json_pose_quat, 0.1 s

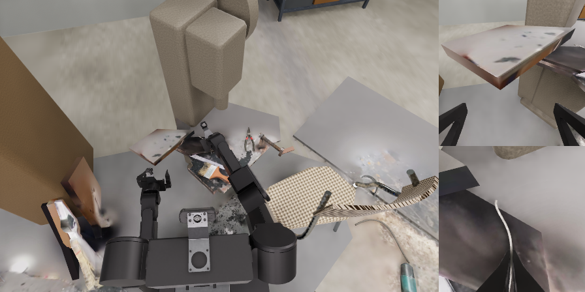R 614 -32 15, 48 24 -85, 44 -90 0, 2. L 442 217 56, 92 -3 -38, -2 -100 1, 99. Camera -102 -47 1205, 50 -3 -86, -7 -100 0
{"right": {"position": [0.614, -0.032, 0.015], "rotation": [0.065, -0.936, -0.218, -0.269], "gripper": 0.002}, "left": {"position": [0.442, 0.217, 0.056], "rotation": [0.011, 0.831, -0.006, 0.557], "gripper": 0.099}}

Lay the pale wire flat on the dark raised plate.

{"right": {"gripper": 0.000}}
